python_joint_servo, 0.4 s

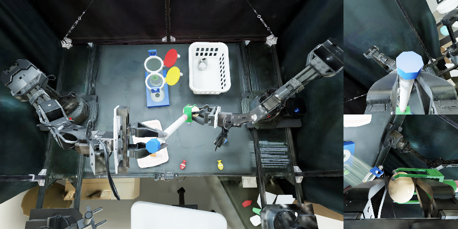R joints 35 -21 41 -88 43 -19, -94 -77 297, 17 94 -28, -48 33 81, 40. L joints -43 1 -23 63 46 -25, -239 9 550, -6 -100 -5, -86 7 -51, 12. Camera -320 -10 1021, 29 0 -96, -1 -100 0
right.servo_j([0.615, -0.374, 0.718, -1.530, 0.759, -0.333])
right.gripper.move(0.040)
left.servo_j([-0.752, 0.009, -0.394, 1.093, 0.811, -0.444])
left.gripper.move(0.012)

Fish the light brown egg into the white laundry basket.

right.servo_j([0.612, -0.383, 0.710, -1.525, 0.762, -0.337])
right.gripper.move(0.034)
left.servo_j([-0.752, 0.009, -0.394, 1.094, 0.810, -0.444])
left.gripper.move(0.000)
